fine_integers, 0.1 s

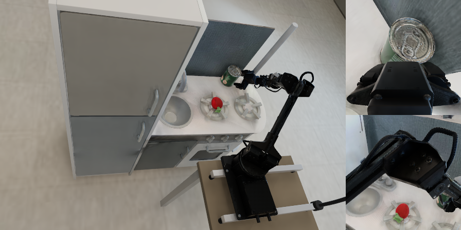R 440 -174 53, 57 35 -74, 78 -51 36, 53. Camera -205 501 898, 45 -32 -83, -15 -95 28
44017,-17443,5307,24791,15486,11234,5313

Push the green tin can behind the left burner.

45037,-16346,5039,24324,18283,11190,5320
